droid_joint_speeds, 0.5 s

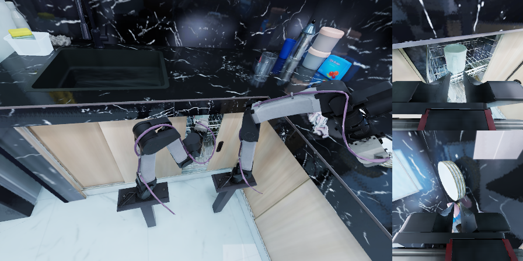R joints -123 76 114 -74 -9 83, -114 -513 72, -31 -76 -57, 22 53 -82, 15. L joints -70 97 25 85 -46 11, 249 -79 -187, 91 -38 16, -39 -92 -1, 33. Camera -331 150 416, 65 -24 -72, -22 -97 11

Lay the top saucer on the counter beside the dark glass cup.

[0.00, 0.00, -0.01, 0.01, 0.00, 0.00, 0.83, 0.00, 0.00, 0.00, 0.00, 0.00, 0.00, 0.61]
